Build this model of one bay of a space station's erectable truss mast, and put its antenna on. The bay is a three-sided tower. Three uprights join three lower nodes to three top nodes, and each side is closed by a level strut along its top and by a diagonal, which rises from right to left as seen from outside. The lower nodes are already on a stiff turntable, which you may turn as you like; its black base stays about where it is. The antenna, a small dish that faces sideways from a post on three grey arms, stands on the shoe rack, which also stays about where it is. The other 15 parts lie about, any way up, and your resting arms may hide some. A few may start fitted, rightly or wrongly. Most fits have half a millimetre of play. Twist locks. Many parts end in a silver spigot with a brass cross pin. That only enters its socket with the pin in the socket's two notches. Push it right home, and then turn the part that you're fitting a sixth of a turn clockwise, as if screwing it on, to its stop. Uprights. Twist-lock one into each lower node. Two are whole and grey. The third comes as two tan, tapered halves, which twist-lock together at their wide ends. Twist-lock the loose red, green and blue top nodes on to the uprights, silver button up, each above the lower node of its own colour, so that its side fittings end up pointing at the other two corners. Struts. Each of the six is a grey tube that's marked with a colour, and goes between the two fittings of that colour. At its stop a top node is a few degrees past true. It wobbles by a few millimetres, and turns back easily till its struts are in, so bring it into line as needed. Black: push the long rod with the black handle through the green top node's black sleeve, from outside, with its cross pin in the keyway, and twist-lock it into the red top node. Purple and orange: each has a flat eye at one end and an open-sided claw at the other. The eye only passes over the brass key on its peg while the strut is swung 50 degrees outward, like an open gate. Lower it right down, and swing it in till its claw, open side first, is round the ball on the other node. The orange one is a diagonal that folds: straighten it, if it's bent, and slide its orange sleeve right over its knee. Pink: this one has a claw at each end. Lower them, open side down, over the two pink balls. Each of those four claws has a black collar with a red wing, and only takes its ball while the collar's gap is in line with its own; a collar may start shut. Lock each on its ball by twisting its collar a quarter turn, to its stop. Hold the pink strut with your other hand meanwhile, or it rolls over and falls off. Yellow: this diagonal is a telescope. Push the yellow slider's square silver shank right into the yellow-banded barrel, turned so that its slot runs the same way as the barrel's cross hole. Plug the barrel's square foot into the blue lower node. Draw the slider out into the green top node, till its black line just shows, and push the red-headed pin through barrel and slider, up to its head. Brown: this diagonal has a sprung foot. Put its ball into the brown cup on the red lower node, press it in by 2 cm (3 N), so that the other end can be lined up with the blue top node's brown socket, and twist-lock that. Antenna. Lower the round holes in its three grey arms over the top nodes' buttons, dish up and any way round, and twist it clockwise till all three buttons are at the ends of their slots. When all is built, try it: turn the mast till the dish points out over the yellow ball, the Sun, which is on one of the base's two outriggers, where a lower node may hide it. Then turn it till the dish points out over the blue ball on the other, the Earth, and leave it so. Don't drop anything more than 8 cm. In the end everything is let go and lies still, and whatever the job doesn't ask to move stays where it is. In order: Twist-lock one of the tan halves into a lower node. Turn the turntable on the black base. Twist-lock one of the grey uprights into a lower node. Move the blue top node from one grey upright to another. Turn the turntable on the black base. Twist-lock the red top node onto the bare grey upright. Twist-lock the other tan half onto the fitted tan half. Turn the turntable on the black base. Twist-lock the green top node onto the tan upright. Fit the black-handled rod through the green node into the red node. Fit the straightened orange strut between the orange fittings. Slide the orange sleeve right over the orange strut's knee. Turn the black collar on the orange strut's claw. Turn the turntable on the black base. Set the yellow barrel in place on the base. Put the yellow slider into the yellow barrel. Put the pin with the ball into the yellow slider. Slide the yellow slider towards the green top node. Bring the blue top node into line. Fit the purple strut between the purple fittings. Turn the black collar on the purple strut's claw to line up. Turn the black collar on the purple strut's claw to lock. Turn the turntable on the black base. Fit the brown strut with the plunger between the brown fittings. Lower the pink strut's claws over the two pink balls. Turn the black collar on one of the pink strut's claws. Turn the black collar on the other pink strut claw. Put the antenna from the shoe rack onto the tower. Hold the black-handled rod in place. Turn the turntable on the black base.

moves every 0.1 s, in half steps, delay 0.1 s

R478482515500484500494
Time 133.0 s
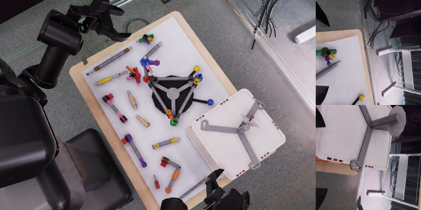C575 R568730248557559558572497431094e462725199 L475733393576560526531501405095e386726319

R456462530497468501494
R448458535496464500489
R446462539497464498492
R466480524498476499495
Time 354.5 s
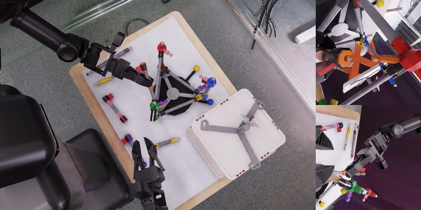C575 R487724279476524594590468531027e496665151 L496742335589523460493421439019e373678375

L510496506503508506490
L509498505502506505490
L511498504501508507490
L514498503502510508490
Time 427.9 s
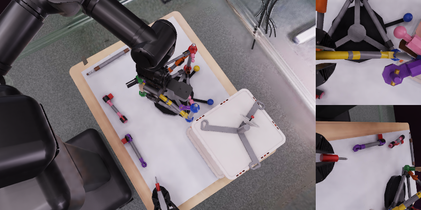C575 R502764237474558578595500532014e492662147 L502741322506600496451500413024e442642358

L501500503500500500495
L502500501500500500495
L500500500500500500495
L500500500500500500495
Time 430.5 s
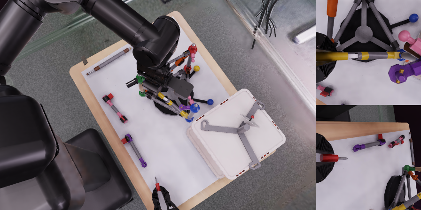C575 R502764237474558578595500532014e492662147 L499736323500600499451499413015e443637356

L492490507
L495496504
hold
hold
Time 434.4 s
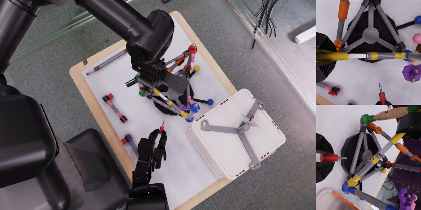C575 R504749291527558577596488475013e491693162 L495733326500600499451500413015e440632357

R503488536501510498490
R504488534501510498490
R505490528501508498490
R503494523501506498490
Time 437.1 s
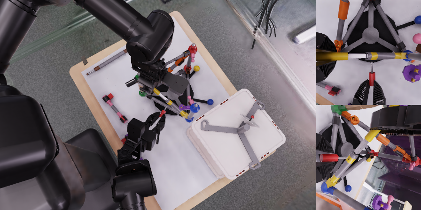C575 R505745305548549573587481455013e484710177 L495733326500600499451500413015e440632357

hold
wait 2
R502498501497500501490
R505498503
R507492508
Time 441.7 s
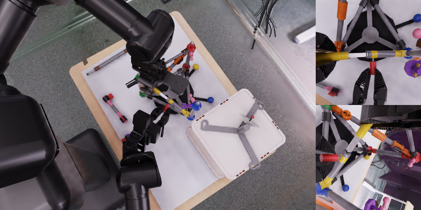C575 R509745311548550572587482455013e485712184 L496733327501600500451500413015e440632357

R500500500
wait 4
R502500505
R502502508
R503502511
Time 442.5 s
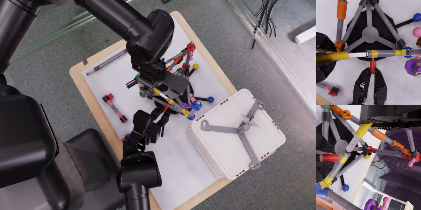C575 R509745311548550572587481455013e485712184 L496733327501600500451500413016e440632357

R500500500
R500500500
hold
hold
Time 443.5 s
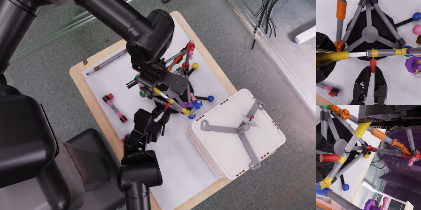C575 R510745312548550572587482455013e486713185 L496733327501600500451500413016e440632357

R500500500 L499500497
hold
hold
hold
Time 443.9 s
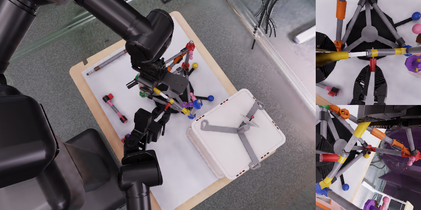C575 R510744312548550572587482455013e486713185 L496733326501600499451500413016e439632358

hold
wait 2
R497502496
R493502492
R492502489
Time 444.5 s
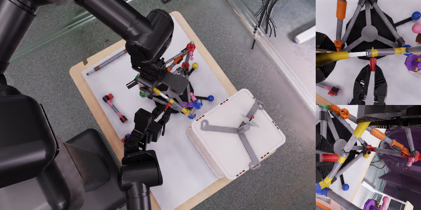C575 R510744312548550572587482455013e486713185 L496733326501600499450500413016e439632358

R491502488
R500500500
R500500500
hold
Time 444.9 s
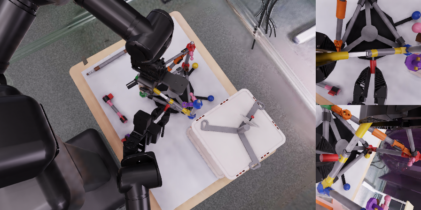C575 R509744311548550572587482455013e486712183 L496733326501600499450500413016e439632358

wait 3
R498500492500498500490
R496498486501496498490
R494498485501494498490
R496496486
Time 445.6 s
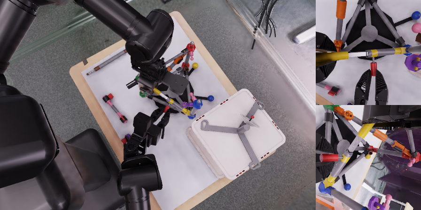C575 R509744309546550573588482457013e486711181 L496733326501600499450500413016e439632358

R498496492
R497496494499496497490
R496496491
R498496492501496498490
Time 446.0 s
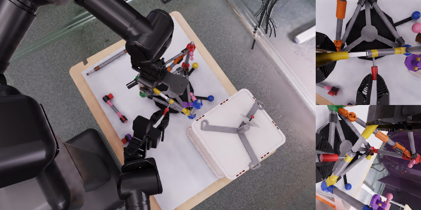C575 R508744306545550574589481459013e487709178 L496733326501600499450500413016e439632358

R495496493
R494498490500496500490
R493500492
R497500496
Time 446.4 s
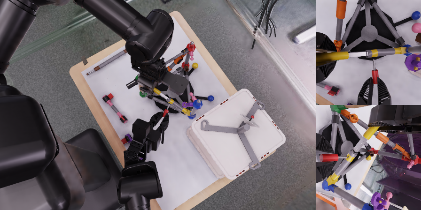C575 R508744305544549575590480461013e487707176 L496733326501600499450500413016e439632358

hold
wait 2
R499498502495498502490
R501498503489496503490
R509490505
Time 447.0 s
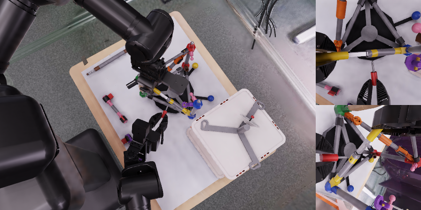C575 R507745304541552574591481463013e488707176 L496733326501600499450500413016e439632358

R507492504
hold
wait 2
R505500503501502498490
R507502504501504498490
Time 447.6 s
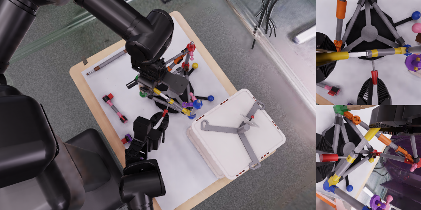C575 R508743305541553574591480463013e489707178 L496733326501600499450500413016e439632358

R505504503
R502504501
hold
hold
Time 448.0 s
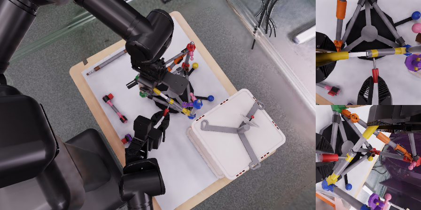C575 R508743306543552574590480462013e489708178 L496733326501600499450500413016e439632358

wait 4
R499502502
R500502504497498496490
R502502508
R504500509
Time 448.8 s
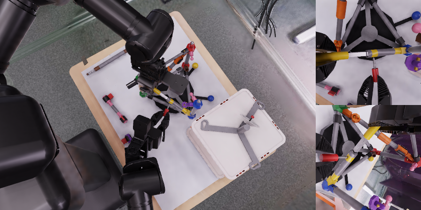C575 R508744306543553573590478463013e489708179 L496733326501600499450500413016e439632358

R506500510
R505500512
R504498509
R506498510
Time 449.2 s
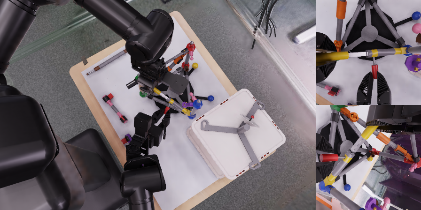C575 R509744308543553573590478463013e489709181 L496733326501600499451500413016e439632358

R505498512
R506500510
R504500509
R506500510
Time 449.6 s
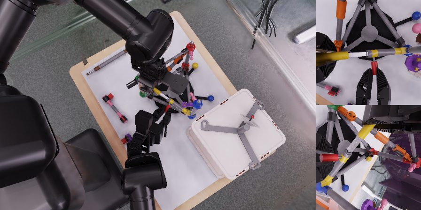C575 R510744310543553573590478463013e490709183 L496733326501600499451500413016e439632358

R504500509
R500500500
R500500500
R498498499
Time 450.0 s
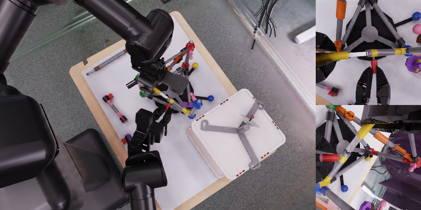C575 R510744311543553573590478463013e490710184 L496733327501600499451500413016e439632358

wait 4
R501498503
R502498505
R504498509
R506498510
R500500500
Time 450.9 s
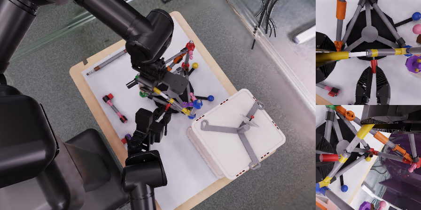C575 R510744311543553573590477463013e490710185 L496733327501600500451500413016e439632358

R500500500
hold
hold
hold
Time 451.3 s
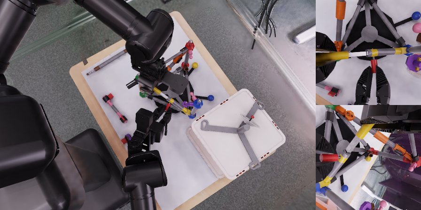C575 R510744311543553573590478463013e490710185 L496733326501600499451500413016e439632358

hold
hold
hold
R503500504
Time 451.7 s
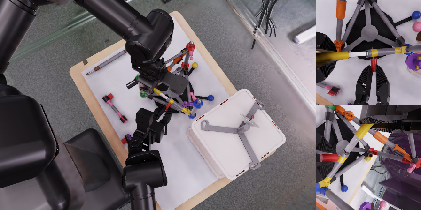C575 R510744311543553573590478463013e490710185 L496733326501600499451499413016e439632358

R505500507
R505498507
R505498507
R503500506
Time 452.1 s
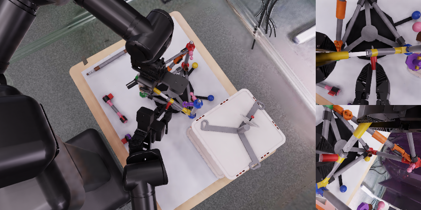C575 R511744312543553573590478463013e490710186 L496733326501600499451500413016e439632358

R503500504
R500500500
hold
R498500499
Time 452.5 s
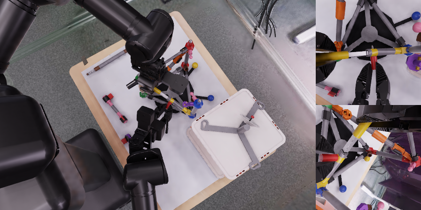C575 R511744313543553573590478463013e490710186 L496733326501600499451500413016e439632358

R499498497
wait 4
R498500499500500500514 L500500500500500500509
hold
R500500500500500500515 L500500500500500500514
R501500498500500500508 L500500500500500500514
R491490483 L501480503501500498511
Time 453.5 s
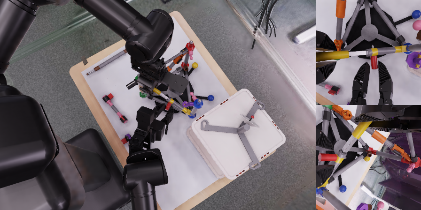C575 R511744313543553573590478463026e490710186 L495733326500600498451499413023e439632358

R483480470 L503460504
R479474463 L508448507
R481474464 L508448507
R488484480 L508468507e493470492
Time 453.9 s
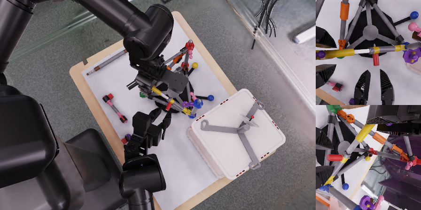C575 R508740307543553573590478463028e490708181 L495726325500600498450499413030e438628357

R497496494 L506486506e497480494
L501498507
L502500505
L503500504
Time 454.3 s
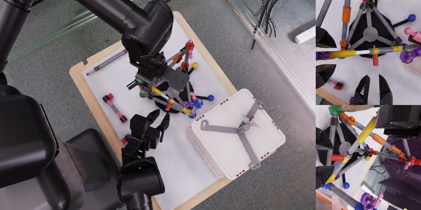C575 R507738305543553573590478463028e490707178 L495723326501600499450499413030e437625357

L504500505
L503500504
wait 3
R513472464506502501500 L499452502495498493500
R524444429513504501500 L496404503491498488500
R545424440521506500507 L496378507487498482500
R554424464523506504507 L491380504488498480500
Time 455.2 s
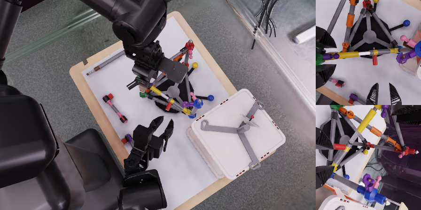C575 R511731297544548576590481460029e490701169 L495711327507600494452498412030e430620360

R573426504526508503510 L482382508486496476500e403458531
R578434537527508501507e496522519 L476384510484498475500
R581436547530510503500e491542536 L466394520482498471500
R585434545532510504500 L459404521481496469500
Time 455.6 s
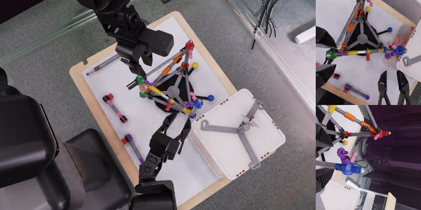C575 R524717299547534581588491453038e490697165 L491688329523596484453496412030e410615367

R550462526520506502500 L452428524483496470500
R519486506504504500500 L449446522483498470500
L463468516487498479500
R501496503 L460482519488498477500
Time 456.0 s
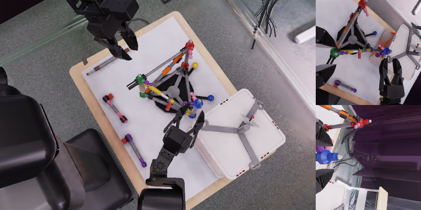C575 R533711303550526583586498449039e490701169 L482674334543586473455494411030e385623375

R499496502 L445490524485498473500e380586506
L456496521487498482500
L461508517490498481500
L450516525489498475500
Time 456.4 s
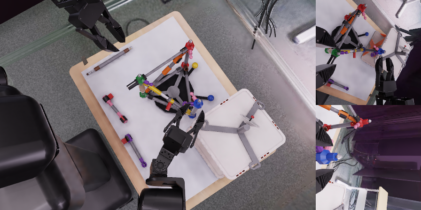C575 R533710303550526583586498449039e490701169 L473672339556576466455493411030e366637375

L451518523488496480500
L455526519490498481500
L453536522489498478500
L448544524487496479500
